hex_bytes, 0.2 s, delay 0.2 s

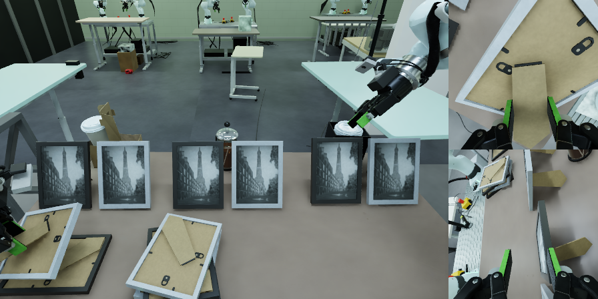R 378 336 658, -71 62 -32, 5 50 86, 52. L -440 460 357, 20 97 16, 55 2 -83, 48. Camera 565, 0 54 84, 100 0 0

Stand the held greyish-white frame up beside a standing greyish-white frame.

95871A8C67D38298556AAA5C8C776F7C983A6B5E90
